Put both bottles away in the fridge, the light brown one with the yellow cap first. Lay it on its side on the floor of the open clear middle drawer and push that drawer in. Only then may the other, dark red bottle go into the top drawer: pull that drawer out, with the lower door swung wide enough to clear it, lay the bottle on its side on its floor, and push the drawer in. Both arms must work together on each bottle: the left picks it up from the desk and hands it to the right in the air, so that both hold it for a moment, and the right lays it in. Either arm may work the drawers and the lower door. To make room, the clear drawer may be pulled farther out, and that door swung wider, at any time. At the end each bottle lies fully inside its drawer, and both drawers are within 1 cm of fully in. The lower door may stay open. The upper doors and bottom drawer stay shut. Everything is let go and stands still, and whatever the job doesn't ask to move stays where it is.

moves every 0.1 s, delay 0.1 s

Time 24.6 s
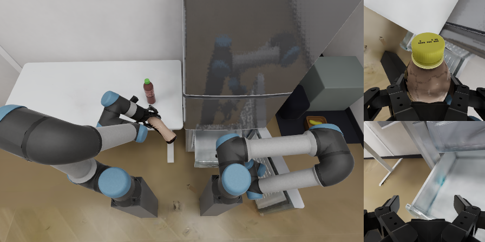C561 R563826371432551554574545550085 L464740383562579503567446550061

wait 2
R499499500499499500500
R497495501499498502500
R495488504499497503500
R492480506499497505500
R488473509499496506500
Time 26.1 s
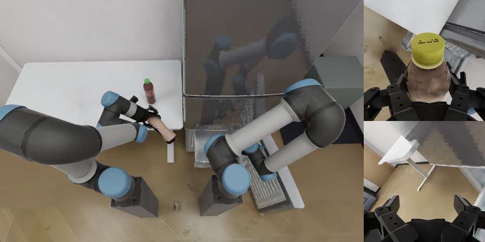C561 R542791378411532533546568557085 L464741383562579503567446551061

R450441496490491511500
R449442492490491510500
R448444487490491509500
R450447483489491508500
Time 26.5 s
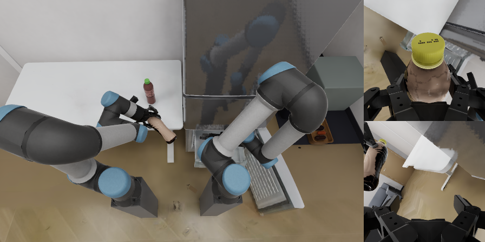C561 R524770377404522519529580552085 L464741383562579503567446551061

R453451480489491508500
R457456479490492507500
R462461478491493505500
R468468479492494504500
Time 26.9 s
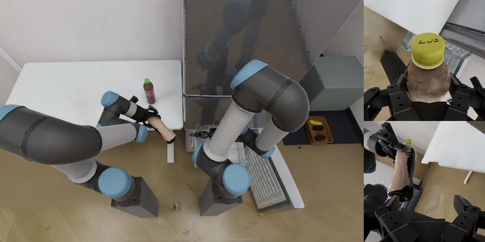C561 R507752370401514506515589544085 L464741383562579503567446551061

R474474482493495503500
R481482487495497502500
R488489492497498501500
R495495497
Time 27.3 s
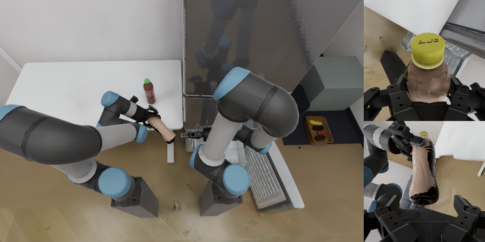C561 R498744364401510499509592537085 L464741383562579503567446551061

hold
hold
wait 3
R490502501
R466506501
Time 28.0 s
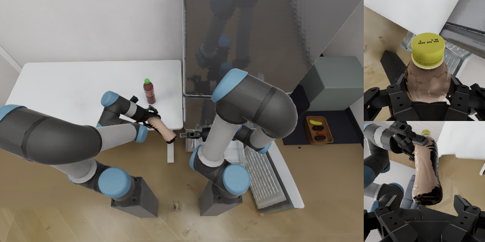C561 R496743364400510499509593537085 L464741383562579503567446551061

R444507498
R446504496
R470501496
R492500498
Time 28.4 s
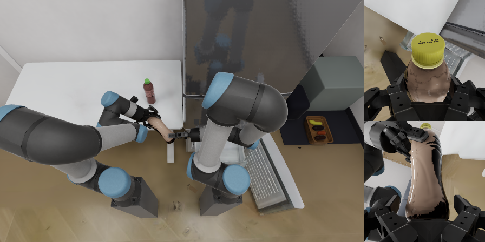C561 R479744364400510499509593537085 L464741383562579503567446551061

hold
hold
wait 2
R500500499500500500460
R500500500500500500460
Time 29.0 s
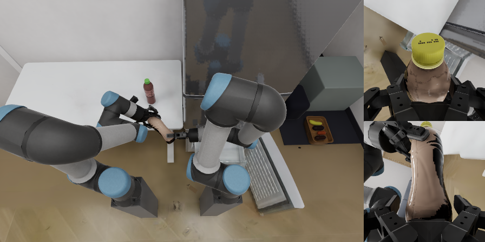C561 R479744364400510499509593537084 L464741383562579503567446551061

R500499500500500500460
R500499500500500500460
R500499500500500500460
R500500500500500500460
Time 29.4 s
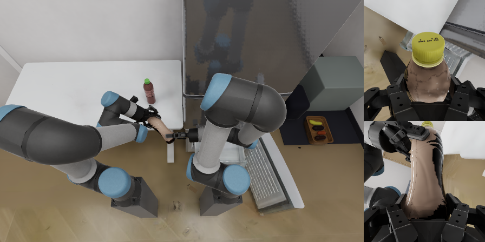C561 R479744364400510499509593536061 L465740383562578503567445551061

R500500500500500500460
hold
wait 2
L500500500500499500524
L500500500500499500524
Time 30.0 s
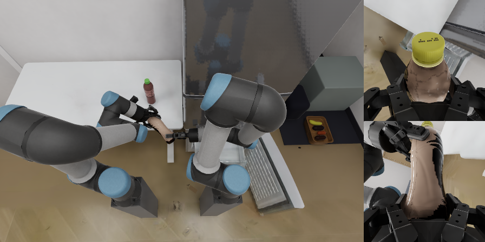C561 R479744364400510499509593536061 L465740383562578503567445551061

L500500500500500500524
L500499500500500500519
L500499500500500500507
hold
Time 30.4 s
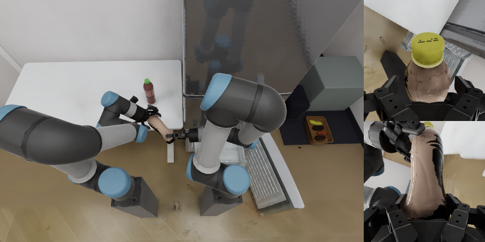C561 R479744364400510499509593536061 L464741383562579503567446551085

hold
hold
R504503501
R514512503501500498490
R529526505503499495490
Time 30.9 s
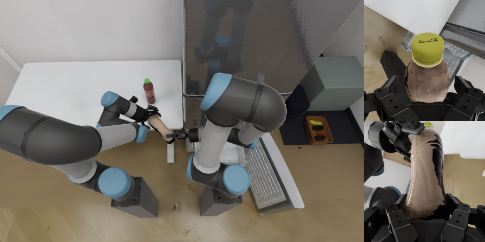C561 R480745364400510499509593537061 L464740383562579503567446551085

R544540505504498493490
R556552501503498491490
R564559495502498489490
R569563487501498487490
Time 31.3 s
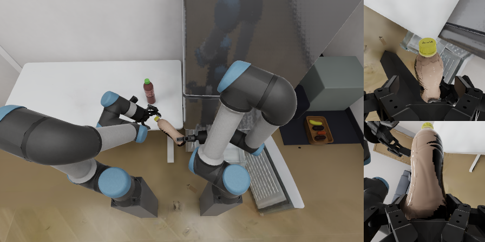C561 R496760364402519497517590540061 L464740383562579503567446551085

R568563479500497487490
R564560472499498488490
R555553469497498489490
R545544469496499490490
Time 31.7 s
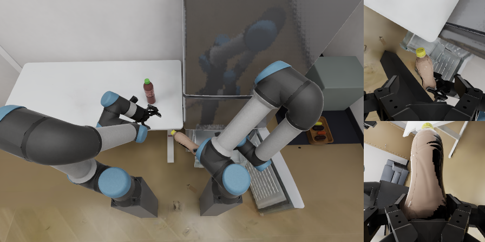C561 R520782356407535494530586541061 L464740383562579503567446551085

R532533473496499492490
R519520482497499496490
R507507491
R500501498
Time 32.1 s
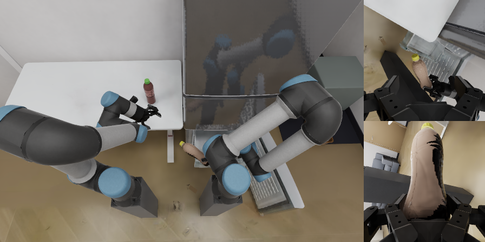C561 R532793347410543491537585537061 L464740383562579503567446551085

R498499499
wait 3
R502504502501501499490
R510515510503502497490
R522532521507503493490
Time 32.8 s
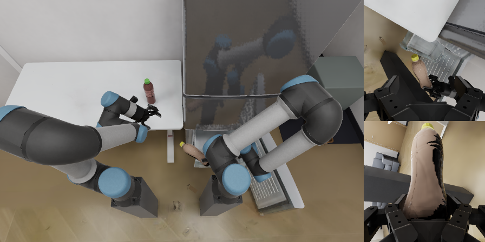C561 R532794347410544491538585538061 L464740383562579503567446551085

R535549533510504490490
R545563542513504487490
R552574550516505485490
R556581556518505483490
